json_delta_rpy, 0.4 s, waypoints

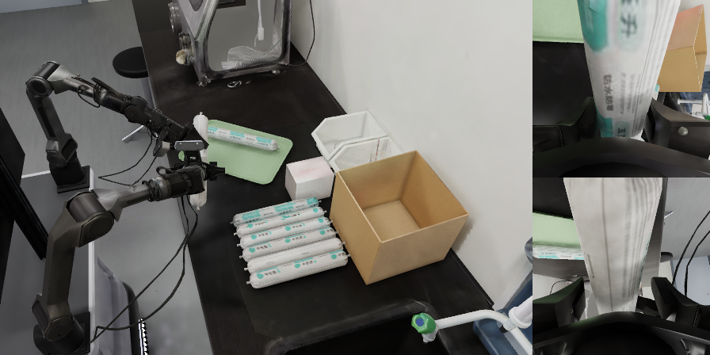R 408 48 181, 15 82 -55, -97 22 7, 67. L 434 100 208, 73 -36 -58, 37 -50 78, 40. Camera 336 -886 1039, 21 68 -70, 96 -29 0

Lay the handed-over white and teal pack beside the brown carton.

{"right": {"position": {"x": 6.2, "y": 3.9, "z": 3.3}, "rotation": {"roll": -0.2, "pitch": -1.7, "yaw": -0.9}, "grip": 0.32}, "left": {"grip": 0.30}}
